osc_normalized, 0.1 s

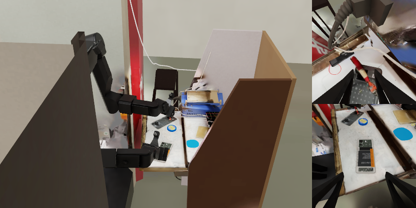R 409 -190 89, 16 75 -64, 98 -21 -1, 90. L 452 230 39, 33 57 -76, 86 -50 0, 43. Camera 533 -1490 1285, -8 82 -56, 100 10 0

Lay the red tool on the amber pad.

[0.000, 0.000, 0.000, 0.000, 0.000, 0.000, -0.81, 0.001, -0.001, -0.003, 0.000, 0.000, 0.000, 0.14]
